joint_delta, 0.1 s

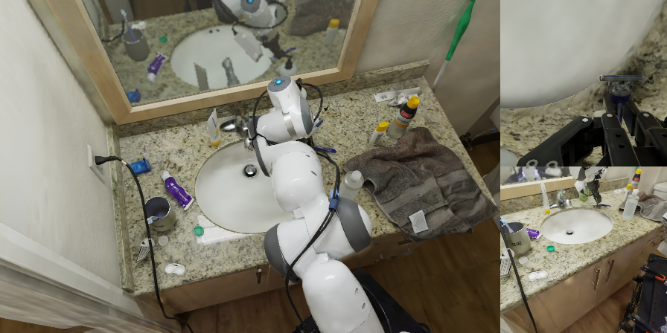R joints -6 52 -34 -78 6 117 105, 569 -418 18, -28 -24 -93, 66 -76 -1, 14. Camera 201 171 1172, 35 -29 -89, -65 -76 0

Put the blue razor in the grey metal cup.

R497504501506501498500486
